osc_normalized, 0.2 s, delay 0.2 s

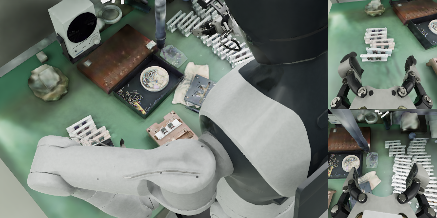R 460 -247 196, 81 11 -58, 14 -99 1, 120. L 333 272 77, 92 -14 -37, -14 -99 2, 107. Camera -182 448 1266, 38 -31 -87, -63 -78 0

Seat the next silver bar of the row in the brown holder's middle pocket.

[0.000, 0.000, 0.000, 0.000, 0.000, 0.000, -1.00, 0.001, 0.021, -0.027, -0.001, -0.024, 0.010, -0.84]
